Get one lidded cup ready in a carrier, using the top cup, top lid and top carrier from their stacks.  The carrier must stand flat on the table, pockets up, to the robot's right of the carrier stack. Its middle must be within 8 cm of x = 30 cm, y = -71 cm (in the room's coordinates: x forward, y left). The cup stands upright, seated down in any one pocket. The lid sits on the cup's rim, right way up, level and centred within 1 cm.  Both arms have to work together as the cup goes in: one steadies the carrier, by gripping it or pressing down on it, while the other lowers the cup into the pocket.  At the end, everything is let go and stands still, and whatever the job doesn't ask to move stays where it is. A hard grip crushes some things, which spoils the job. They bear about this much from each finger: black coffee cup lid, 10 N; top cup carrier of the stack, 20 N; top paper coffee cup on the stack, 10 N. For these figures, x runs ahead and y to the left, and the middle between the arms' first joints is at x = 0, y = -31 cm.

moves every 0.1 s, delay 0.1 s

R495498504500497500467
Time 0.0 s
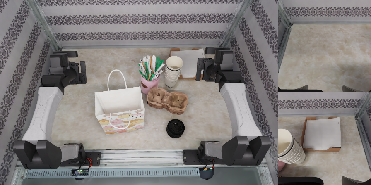C560 R575680374502567574600501496072 L420681375501568574600501498073

R489495509500494500467
R480492517501488500479
R471493523500483500500
R466498525499480499506
R467501523498480499500
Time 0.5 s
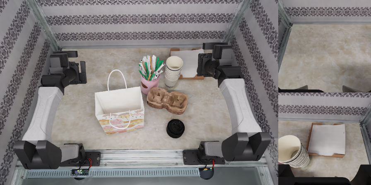C560 R570675379495564576600501506041 L420681375501568574600501498073

R472502519498482499500
R476503515498484499500
R480505512498487499500
R481507509498488499500
R484508507497490499500
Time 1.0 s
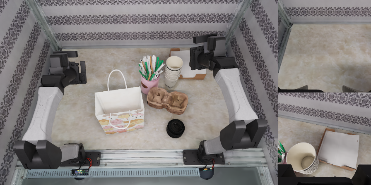C560 R562673387481563575597500524039 L420681375501568574600501498073

R486508506497491499500
R489507505497493499500
R489508504497494499500
R489510503497494499500
R488510504496493499500
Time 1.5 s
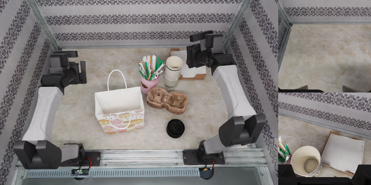C560 R558672390476563574595499531039 L420681375501568574600501498073

R490510504496494500500
R492510503496495500500
R494511499496496499500
R495511498496497499500
R496511498496497499500
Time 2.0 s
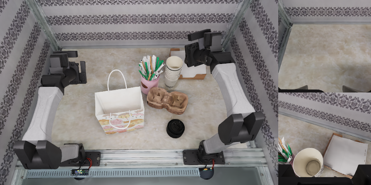C560 R557671391473562574594500534039 L420681375501568574600501498073

R496511498496498499500
R496511498496498499500
R497508498497499500500
R499505498
R501502499
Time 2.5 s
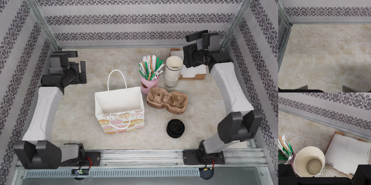C560 R555674391472564571593500537039 L420681375501568574600501498073

R501502499
hold
hold
R501502499
hold
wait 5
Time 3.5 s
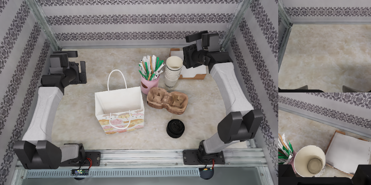C560 R555675391472565570593500537039 L420681375501568574600501498073

R500498501
R500498501
R496501512500500500495
R492504522500500500495
R492504522501500500494
R490505525502500500494
R490502523503500500494
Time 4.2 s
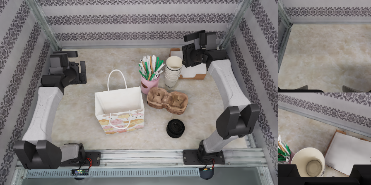C560 R554678394472567569593501537030 L420681375501568574600501498073

R491501526504501500494
R493498522504501500500
R494499518504501500500
R495498515504501500500
R495500514504501500500
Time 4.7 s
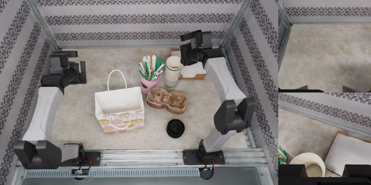C560 R552681399471567568592501538020 L420681375501568574600501498073

R496501513503501500500
R496505510
R497508508
R497512507
R497513506
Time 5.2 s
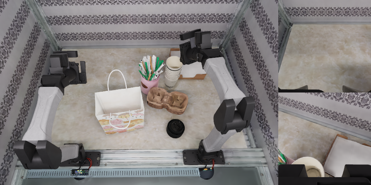C560 R552681401471565570592500538020 L420681375501568574600501498073

R497510505
R497506506
R497504506500501500495
R497504505500501500495
R497504505500501500495
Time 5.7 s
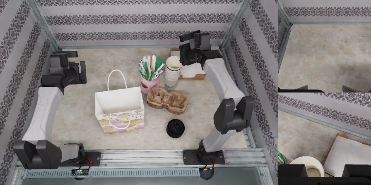C560 R552683401471565570593500538015 L420681375501568574600501498073

R497504505500501500495
R497504504500501500495
R499502503500501500495
hold
hold
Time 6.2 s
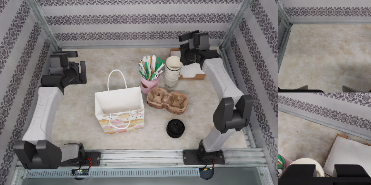C560 R551684402472565571593500537004 L420681375501568574600501498073

hold
R500500500500500500507
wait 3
R500497500 L505494501501503502460
R500494500 L511487502502507505460
R500488500 L517476502504512509460
R500482500 L522470502504516512461
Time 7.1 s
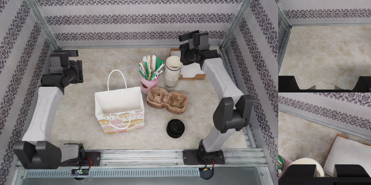C560 R551684402472565571593500537004 L422678376502566575600502495028

R500473499 L522469499504517515483
R500466498 L520470498503517517500
R500458496 L519474497502517518500
R501454495 L517477497501517519500
R501445493 L517480497501517520500
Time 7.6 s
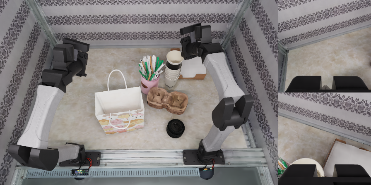C560 R551673404472563572593500537004 L434660378512555583594519473000

R501439491497500499500 L517482496501517521500
R498451480496494499500 L519483495501518521500
R494468468494488499500 L519483495502518521500
R490496454490481498500 L521485495502518521500
R486509452490476498500 L522487495502517522500
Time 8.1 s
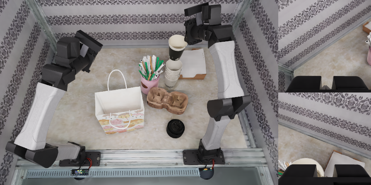C560 R550650404468559574591498540003 L444646377522549584580541455000

R483514452492472498500 L525489495502517522500
R483507450497471499500 L526492495502517522500
R481501450503471500500 L526496494501517522500
R479500450507472502500 L526498493501516522500
R481496462509477502500 L518503495500511518500
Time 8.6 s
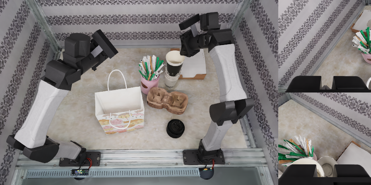C560 R544660389451569554576504565003 L457636374534545582557560444000

R480501472511480503500 L517507495499510517500
R480507479513482503500 L516509495499509516500
R480516476513482503500 L521508495499510517500
R484505483512487503500 L515510496499508514500
R483502487514487504500 L516511496499508514500
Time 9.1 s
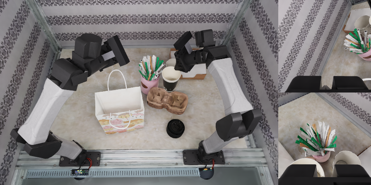C560 R537670376440567543561504580003 L466633371540547579538570439000

R483501489516487504500 L516512495499508514500
R483507484514486504500 L519512495499508514500
R486501488512489503500 L516512497498506512500
R486497496511491504500 L510513498498504511500
R486494500511493503500 L507512498498503510500
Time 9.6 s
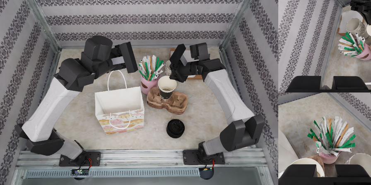C560 R532678371433563539550499586003 L474632369544549575524575438000

R486496499509494503500 L508513498498503510500
R488496498508495503500 L507512498498503509500
R491494499507497503500 L504512500498502508500
R493493500506498502500 L501513501497501507500
R492492500506498502500 L500512501497500506500
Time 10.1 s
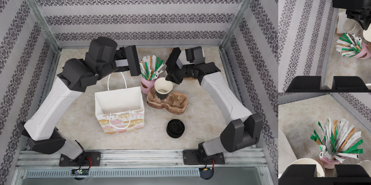C560 R528682371431561539546496589003 L476633368545550574518576438000

R493493500505499502500 L500512501497500506500
R494496501504500502500 L500512502497500506500
R496497500503500501500 L501511501498500505500
R498496500503500501500 L501508500498500503500
R499495500503500501500 L500503500
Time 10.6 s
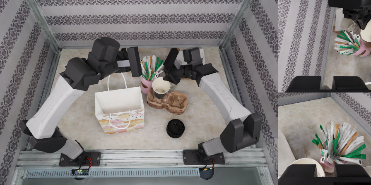C560 R525682372430559539545494589003 L477635368543553573515576436000

R501496499
R501496498
R501496498
R501495498
R501495498
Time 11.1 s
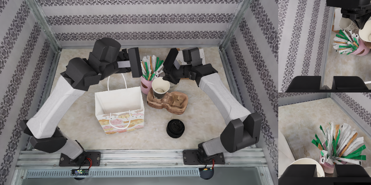C560 R525682372429559540545493589003 L477636368542554573514575436000

R501495498
R501494498
R501495499
R500498500
hold
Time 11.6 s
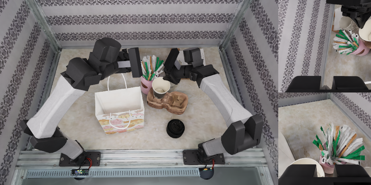C560 R525681372429558541545492589003 L477636368542554573514575436000

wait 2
L509500496501503502500
L517501493502506505500
L529505489503511509500
L536508486503513513500
R500501500 L528507489503511512500
R500501500 L527508488503510512500
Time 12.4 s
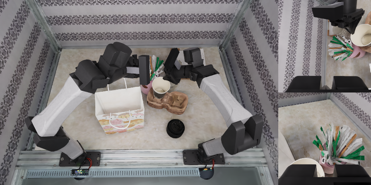C560 R525681372429558541545492589003 L487638364546556568500577436000

R499501499 L526510487503511513500
L524509487503510513500
L528513485503511513500
L528517485503511515500
L526517486503510514500
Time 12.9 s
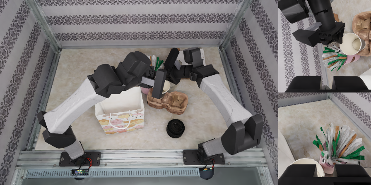C560 R525681372429558541545492589003 L499642358548561563480577440000

L527520486503511514500
R500501499 L527522486504511514500
L525521486504510514500
L526526487503511515500
L527532488503511516500
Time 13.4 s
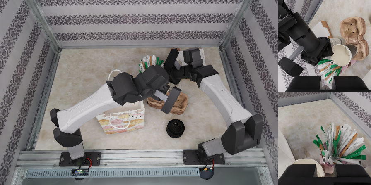C560 R525681371429558540545492589003 L511650351547567557459574447000

R499499499 L525532489503510515500
L524534490503510515500
L524537491503511515500
L524539494502510515500
L524543497502510515500
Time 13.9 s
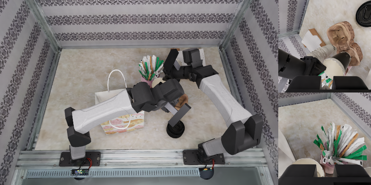C560 R524682371429558540545493589003 L521662346542574552439566456000

L523544499502510514500
L522544500502511514500
L516531500501508509500
R500500499 L515532503500508508500
L514536505499508508500
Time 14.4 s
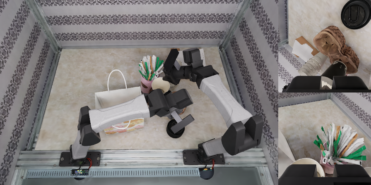C560 R525681371429558541545492589003 L528677346534580549424554464000

L515545507499509510500
L513539505498508508500
R499500499 L510541509497507508500
L507540514497507507500
L506536514497506505500
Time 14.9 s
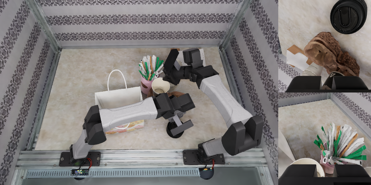C560 R524681371429558541545492589003 L532690347529584545416545470000

R500501500 L504538514497506506500
L504536512496505505500
L505527509497505503500
R500500500 L504526505498503502500
L504524502498503500500
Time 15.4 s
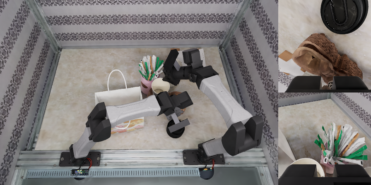C560 R524682371429558540545492589003 L532700353525587542411538473000

L503522500
R500500499 L503521499
L503517500
L504516501
L503513501
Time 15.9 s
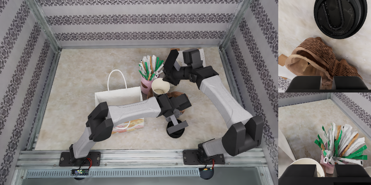C560 R524681371429558541545492589003 L532706352524588541411537474000

L502513500
L501515498
L500517497
L501513498
L501509498
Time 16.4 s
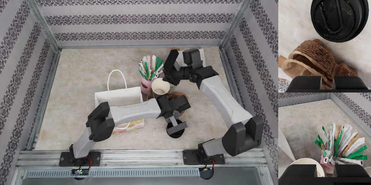C560 R524681371429558541545492589003 L532709353525588541411538474000

L501509497
L500509497
L500509497
L500509497
L500509497
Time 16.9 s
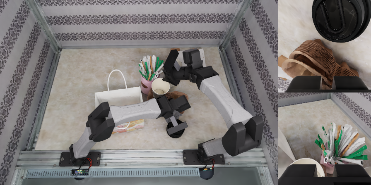C560 R524682371429558541545492589003 L533709353526587542411538475000

L499508497
L499508497
L499508497
L499508497
L499508497
